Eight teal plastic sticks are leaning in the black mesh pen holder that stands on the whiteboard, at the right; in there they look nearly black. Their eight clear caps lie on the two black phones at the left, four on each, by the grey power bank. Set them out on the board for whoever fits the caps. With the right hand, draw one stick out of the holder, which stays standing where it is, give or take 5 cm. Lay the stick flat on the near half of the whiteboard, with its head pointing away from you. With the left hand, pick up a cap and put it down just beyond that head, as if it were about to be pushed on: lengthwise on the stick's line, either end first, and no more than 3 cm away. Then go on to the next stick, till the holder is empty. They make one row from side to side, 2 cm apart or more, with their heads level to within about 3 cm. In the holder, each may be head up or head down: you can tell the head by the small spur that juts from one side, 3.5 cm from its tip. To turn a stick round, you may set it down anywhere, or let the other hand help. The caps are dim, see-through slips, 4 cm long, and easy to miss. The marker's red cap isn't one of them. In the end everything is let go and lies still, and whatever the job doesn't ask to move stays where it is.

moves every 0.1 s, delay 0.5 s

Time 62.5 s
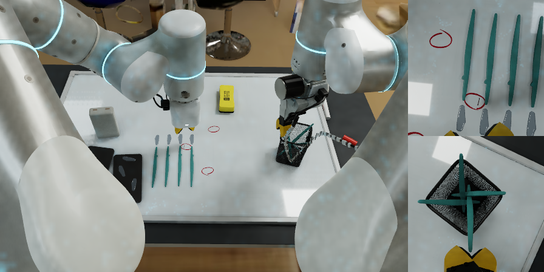C550 R555674402500600499537499407006e588512336 L491696421500600501400500494023e418543364

R491467501 L447500465499487500500
R495477503 L455500470499489500500
R498489501 L471499481500493500500
R499495502 L483499488500496500500
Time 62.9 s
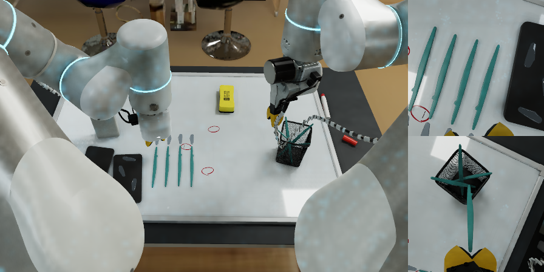C550 R546657397500600498537498407006e588505319 L467694407500600501404501473023e408535350

L494499495
L498499497
hold
hold
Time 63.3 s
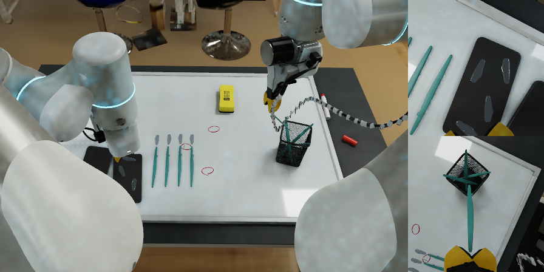C550 R543646397499600499538500408006e588503309 L449694395500600501409500459023e401531339

hold
hold
hold
hold
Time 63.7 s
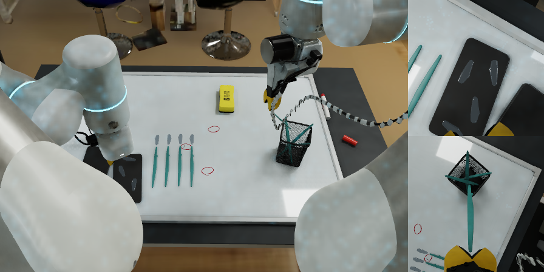C550 R542645398499600500538500408006e588503308 L446694393500600501410500456023e400530337

hold
R498500500500498500495 L500501500500499500500
R496500500500496500495 L501502500
R484502500500486500495 L501507500499499500500
R473505500500476500495 L501512500
R457515501500465500495 L500517501
R446524502500457501495e518524564 L499520500
R439538501499453501495e515535581 L499518500
R435546502498452501495 L499516499
R442552500498458501495 L500511500
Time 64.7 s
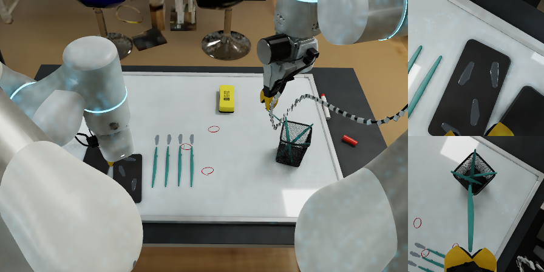C550 R541645398500600500546500411006e589503310 L446695393500600501410501455023e400530337

R450554498499465501495e488547574 L500507500
R469553488499478501495e496544557 L500503501
R477549481498488502495
R491546471498495500495
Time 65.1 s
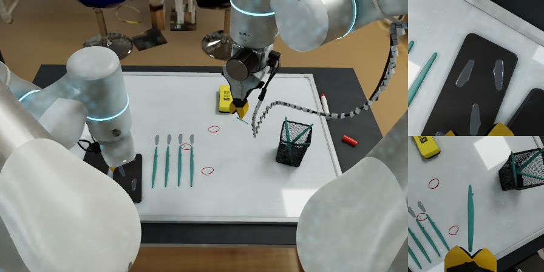C550 R522656398501600501591499458006e593513334 L446701393501600500411501455023e400535343

R498545465e497526525
R502547466e501531526
R500548471
R501543481
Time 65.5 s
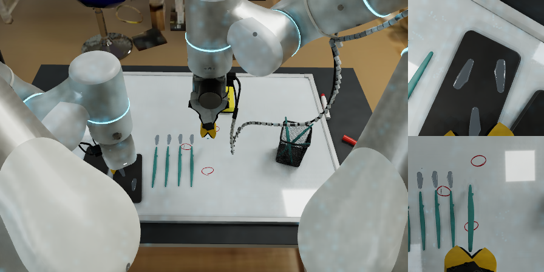C550 R506675397500600501600500499006e589528359 L446704393500600500411500455023e400536345

R503536488e499529520
R502523494e509525514
R500512497
R501506499
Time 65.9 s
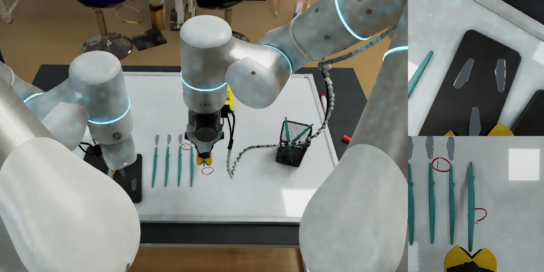C550 R504692387500600501600500501006e587537368 L446704393500600500411500455023e401537346

R500503499
hold
hold
hold
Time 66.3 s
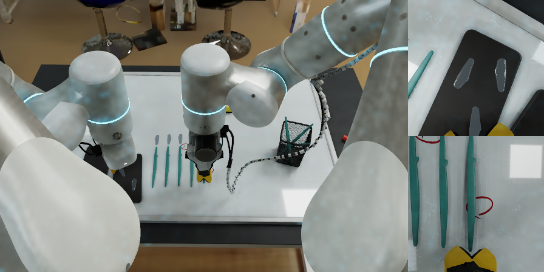C550 R505703383500600500600500502006e586546375 L446704393500600500411500455023e401537346

R499500499500500501514 L500500500500499500477
R499500499500500501511 L500500500500499500477
R501498499500499500508 L500500500500500500489
R501496500e512505499 L500500500500500500494
R503485503500494500500e521501494 L500497500500500500494
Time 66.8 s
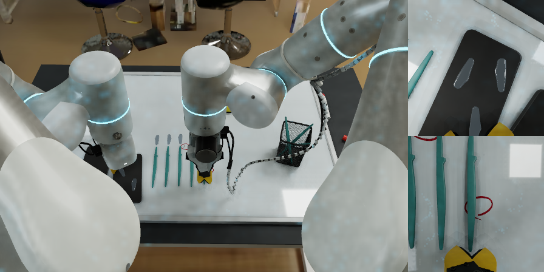C550 R505704383501600500600499501006e586547376 L446704393500600500411500455023e401537346

R505476507500489501500 L500494500500500500494
R513463514501477501500 L502486501
R519454517501467501500 L504481502501501500494
R522448522501461501500 L516484509501503500494
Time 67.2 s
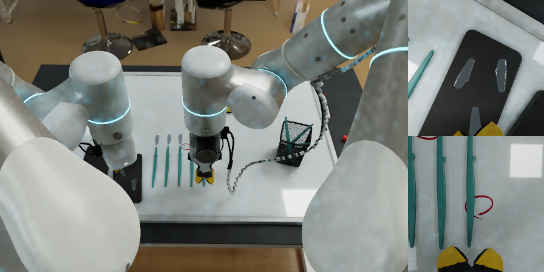C550 R505704383500600500600500502016e587547375 L446704393500600500411500455007e401536345

R525447525501457501500 L526491514500505500494
R525452525501456502500 L543496523501509499494
R525457525501456502500 L553499528501512499494
R527471523501456501500 L561500531500514500494
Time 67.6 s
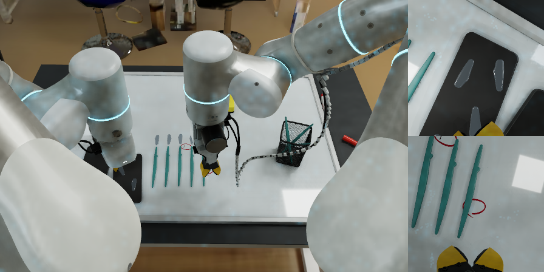C550 R510694385501600499595499531016e597546370 L446701393500600500411500455007e401535344

R526481523501457502500 L563500533500514500494
R529492521500456501500 L566499535501514499494
R531497520500457500500e525506479 L565499535501513499494
R532500520500456500500e524505477 L563500533500513499494
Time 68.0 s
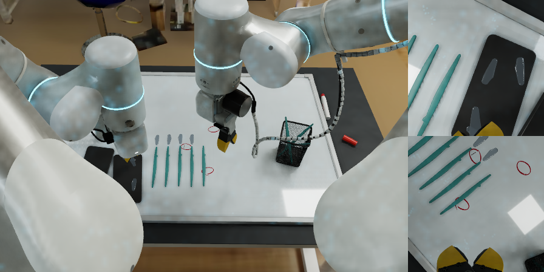C550 R521676394501600499554500584016e612543360 L457698399500600500407500463007e405534347

R533500519500456500500 L562500533500513499494
R534500519500457500500 L552500527501510499494
R534500520500457500500 L543500522501508499494
R534500521500457500500 L525503512500505500494
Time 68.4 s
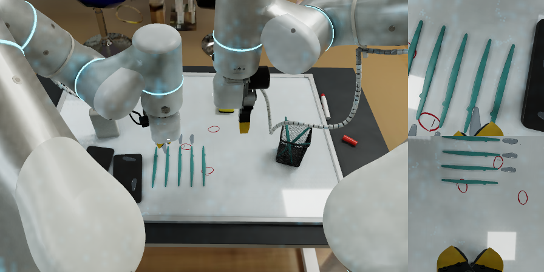C550 R531669403500600500486500599016e624546352 L479698411499600500402499480007e414539359

R535499522500458500500 L514504507
R535499522500458501500e519509474 L505503502
R534499523500459501500e516508477 L502502501
R531500518500469500500 Le496504500
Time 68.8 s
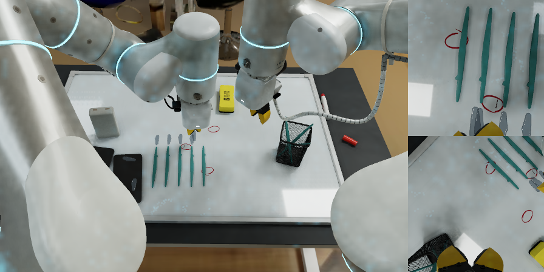C550 R541669410501600500431500572016e633550344 L497698421500600500400500494007e422545368

R525500516500476500500 Le495503500
R515499510500486500500
R509499507501495500500
R504500502
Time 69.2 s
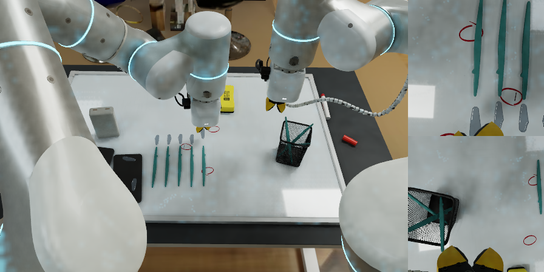C550 R552669419500600500400500509016e642555334 L504699425500600500400500499007e426548371

hold
hold
hold
hold
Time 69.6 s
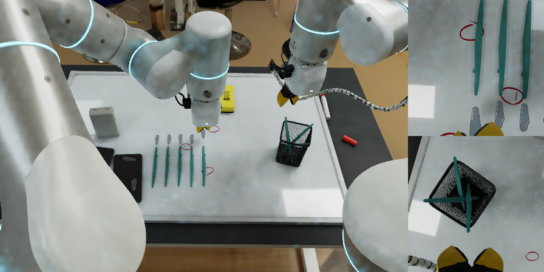C550 R561669424500600500404500471016e645558329 L504699425500600500400500499007e425549372

R501502497 L500501500
R502503494500501500500 L501502500500501500494
R502509491 L501507499
R502514490499502500500 L501511500
R502519492 L500514499
R501519497 L500515499
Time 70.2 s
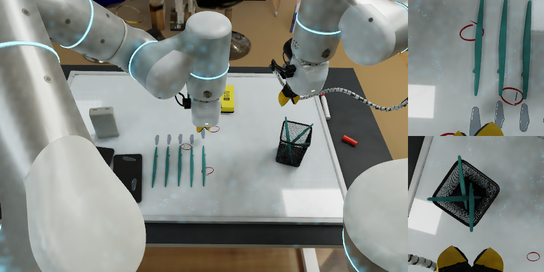C550 R562669425500600501405500469016e646559329 L504699425500600500400500499007e425549372

R500515498 L500511499
R500509499 L500507499
R500504500 L500502500
hold
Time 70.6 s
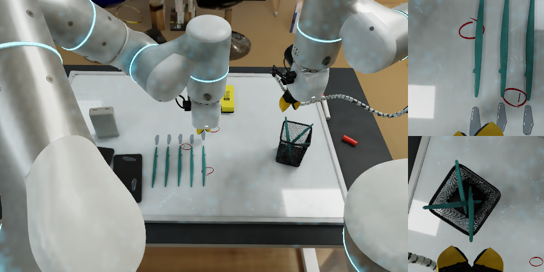C550 R562673422500600501404500471016e647560328 L504702425500600500400500499007e426550373

hold
hold
hold
hold
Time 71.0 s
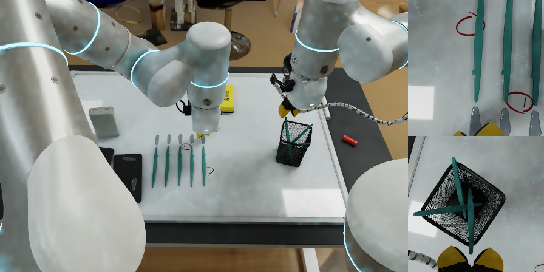C550 R563678421500600500404500471016e647562329 L504706424500600500400500500007e427552374

R500500500500500500484 L500500501500500499517
R500500500500500500484 L500500501500500500517
R500500500500500500494 L499497500500500500512
R500500500500500500494 L501494500
R499497501500500500494 L499483498
R499494502 L497474497500499500500
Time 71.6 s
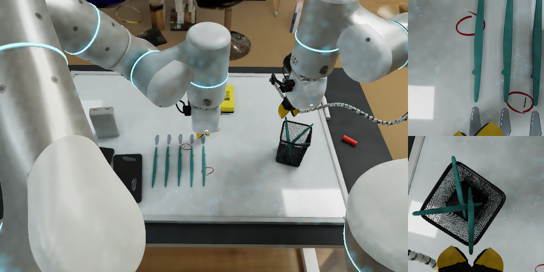C550 R563678421500600500404500471016e647562329 L504706424500600500400500500007e427552374

R498486508 L486471489501496499500
R497479513 L476473482501493499500
R495468521 L460485467500491500500
R493461524 L451492461500489500500
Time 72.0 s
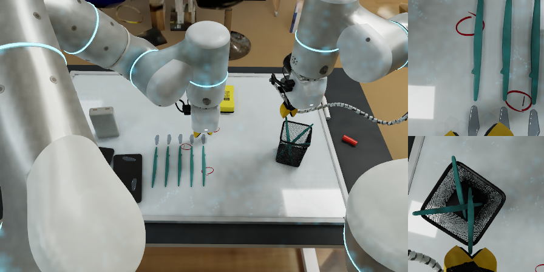C550 R563678422500600500404500471006e647562329 L504704424500600500400500500022e426551373

R492453527 L443499453499488501500
R492449528 L442499452499487501500
R494451524 L443500451499487500500
R495455519e488478500 L443500451499487500500
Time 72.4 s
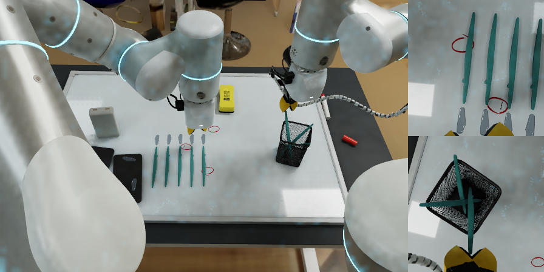C550 R562674423500600499404500472006e646560330 L500696420500600501400500495022e421545368

R497468511e491483497 L442500451498486501500
R501479506 L443499452499486500500
R501490501 L450499457499488500500
R501495500 L454500460499489500500
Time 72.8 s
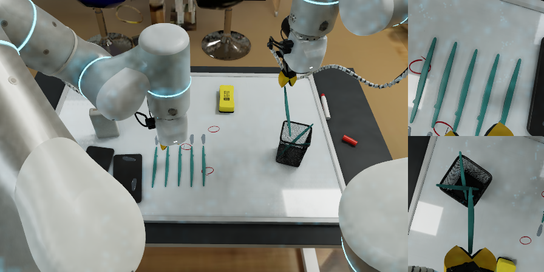C550 R559656433500600499404500472006e642554333 L479694403500600502403501476022e411536354

L469500473499492500500
L480500481499494500500
L492499492
L498500496
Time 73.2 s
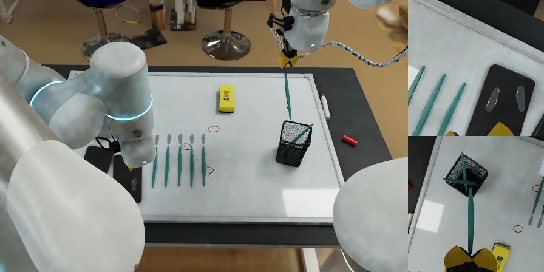C550 R558645436500600500404500471006e639549333 L458694386500600501408501460022e404530341

hold
hold
hold
hold
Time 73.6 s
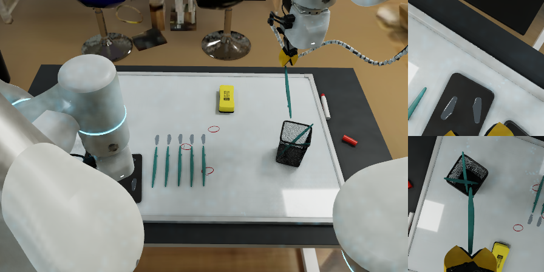C550 R558645436500600500404500472007e639548332 L447694377500600501412500452022e400527332

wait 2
R499500500500502500494 L500501500
R498500499500504500494 L500502500
R493500495501514500494 L500507500
R488500492501524500494 L500511501
R481501485500533500494 L500516500
R476501483500541500494 L499519500
R473502480499543500494 L499518500
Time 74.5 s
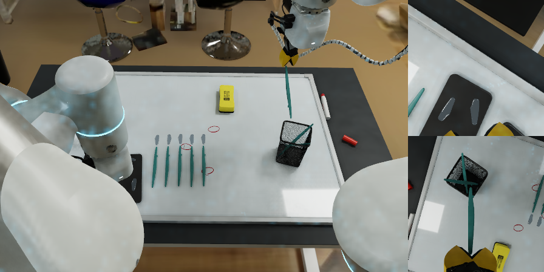C550 R558645436500600500404500473007e638547332 L447694376500600501413500451022e399527332

R472503480499545500494 L498516501
R473503481500546500494e465470511 L498510501
R473503481500545499494e461469510 L498506501
R476503480499545499494 L499502501
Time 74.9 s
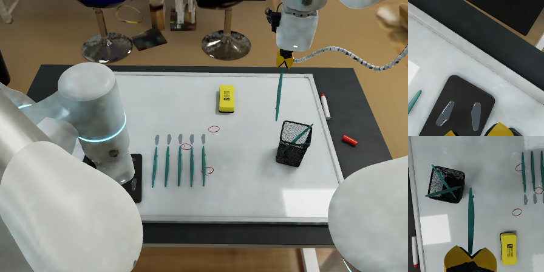C550 R555644434500600501400500509006e636544333 L447697376500600501413501451022e399530336

R474502482499545500494
R475502483500545500494
R476502483500545499494
R476503482500546499494
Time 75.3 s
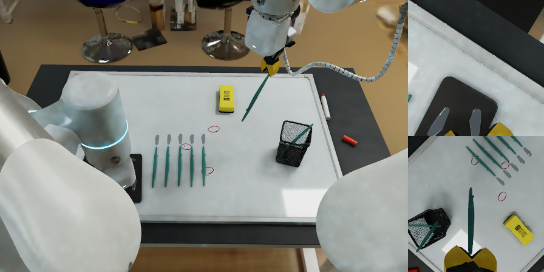C550 R544644425500600501437499578006e623533337 L447703376500600500413500451022e400534342

R476504483500546499494e479492507
R477513483500546499494e485499511
R475520484500546501494
R477535482499545500494
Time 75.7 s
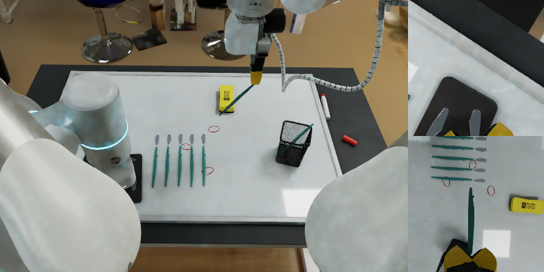C550 R534644418500600500503500600006e609523340 L447704376500600500413500451022e400534342

R481547479498545499494
R485555478498539499494e483513528
R488558479498534499494e490520533
R490553475498521501494
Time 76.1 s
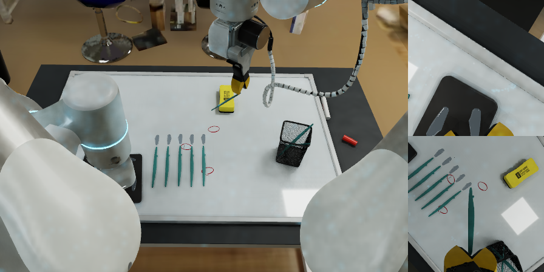C550 R524647411500600501568499573006e599519342 L447704376500600500413500451022e400535342

R497551469498511499494
R501546460498505499494e499519522
R502544457e505522522
R499544463
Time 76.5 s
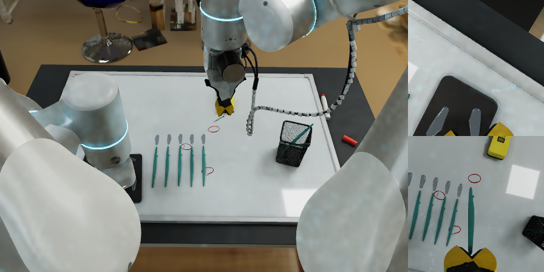C550 R515663405500600502598500517006e589519349 L447704376500600500413500451022e400535342

R501548468
R503546475e494530529
R504542482e501534528
R500528493
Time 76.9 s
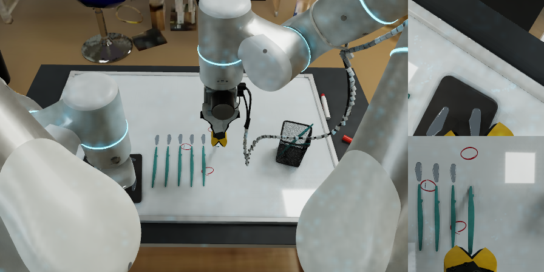C550 R514679396501600502600499502007e585525357 L447704376500600500413500451022e400535342

R501519498
R500509500e508512506
R501504500e510509503
hold
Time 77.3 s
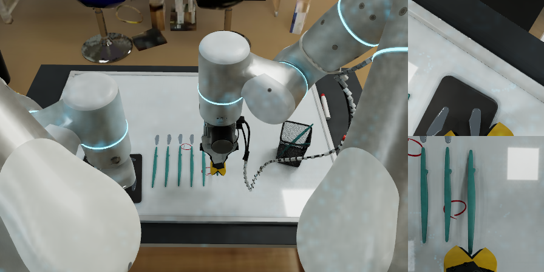C550 R514698384500600501600500502007e583535367 L447704376500600500413500451022e400535342

hold
hold
hold
R500501500500500500514 L500500500500499500478
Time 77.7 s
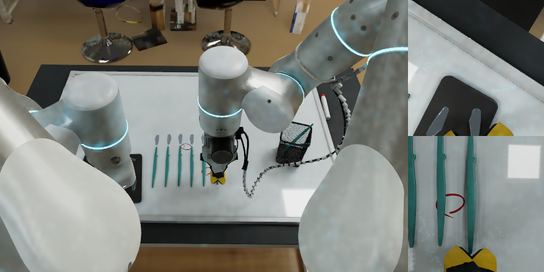C550 R514704383500600500600500503007e584541372 L447704376500600500413500451022e400534342

R500500500500500500511 L500500500500499500478
R500498500500500500508e518509500 L500500500500500500490
R500496500e523509498 L500500500500500500494
R506485505500500501500 L500497500500500500494
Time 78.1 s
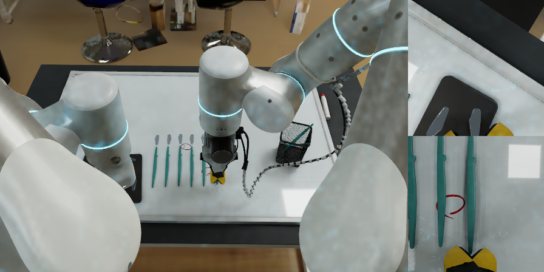C550 R514704383500600500600500502007e586542372 L447704376500600500413500451022e400534342

R517476506500498500500 L500494500500500500494
R534463509500496500500 L502487501
R546455510500495500500e552475449 L504481502
R560449514501495501500e558474435 L516485511500503500494
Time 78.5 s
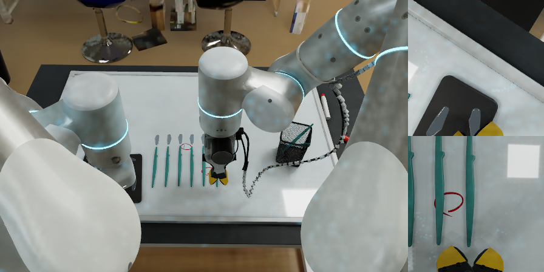C550 R514704382501600500600499503017e588543372 L447704376500600500413500451007e400534342

R565447516502494501500 L526492518501505500494
R570453516502495500500 L542497529501508499494
R568459516502495501500 L550499534500511499494
R566472515501495501500 L557499540500513499494
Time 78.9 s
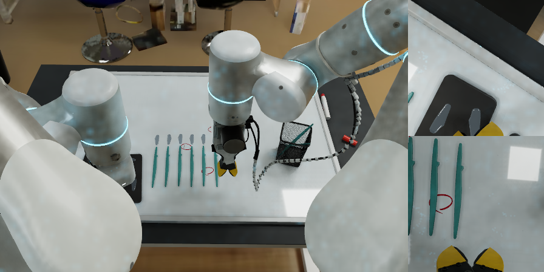C550 R522694384501600498600499510017e601539363 L447701377500600500413500451007e400533341

R566482515501495500500e523498453 L559500542501512499494
R555491513501497500500e515499467 L561500543501512499494
R546496510501498500500 L561500542501513500494
R528499505 L561500542501512499494
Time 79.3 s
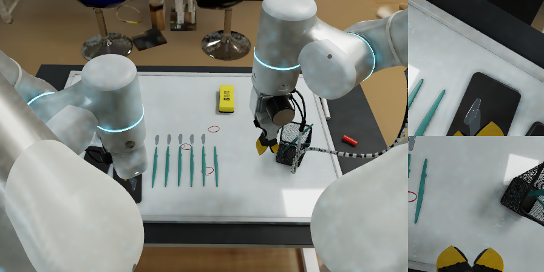C550 R544677388501600499598500521017e618531341 L455698383499600500410499456007e403531342

R515500503 L562500542500512499494
R506500502 L559500541500512499494
R502500501 L559499541501511499494
L549500533501509499494
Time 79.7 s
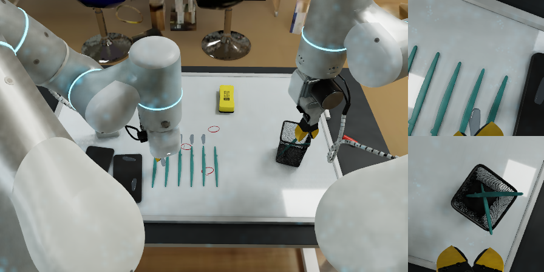C550 R570669394500600499595500532017e629531322 L478698400499600500404499473007e412538356

L541501527501507499494
L524504516500504500494
L514505509
L505504503
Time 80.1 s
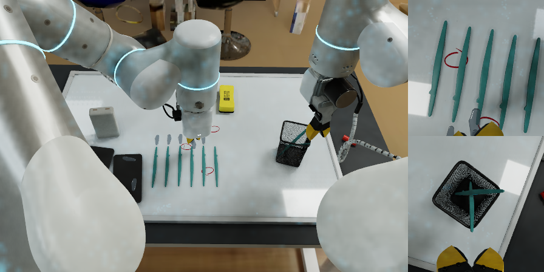C550 R575669395500600500595500532017e631532319 L499698415499600500400499490007e421545368

L501502500
hold
hold
R499501503 L499501499
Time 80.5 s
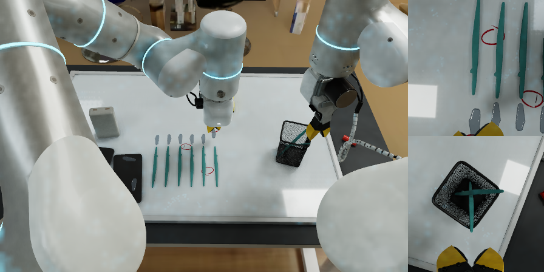C550 R575669395500600500595500532017e631532319 L513698424500600501400500499007e428551374

R499502506 L499503498
R497509508 L499508498
R496515509 L499512498
R497519505 L498515498
R499520501 L499516499
